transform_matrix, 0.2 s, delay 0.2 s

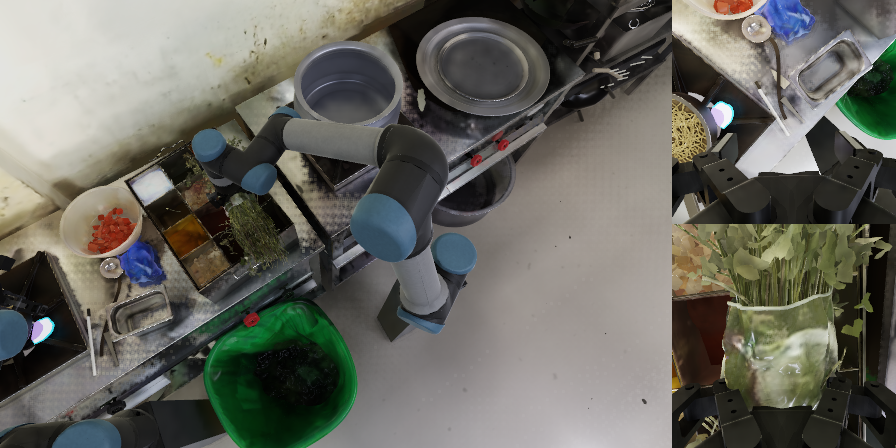R 439 -43 150, 0 -1 -100, 7 -100 1, 60. L 326 470 320, 1 -2 -100, -66 -75 1, 85. Camera -156 -51 1214, 34 -18 -92, -47 -88 0
right matrix: 0.998 0.068 -0.003 0.439 0.068 -0.998 -0.008 -0.043 -0.004 0.008 -1.000 0.150; gripper: 0.060
left matrix: 0.749 -0.663 0.011 0.326 -0.663 -0.749 -0.021 0.470 0.022 0.008 -1.000 0.320; gripper: 0.085

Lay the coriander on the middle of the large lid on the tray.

right matrix: 0.998 0.068 0.003 0.440 0.068 -0.998 -0.008 -0.042 0.003 0.008 -1.000 0.183
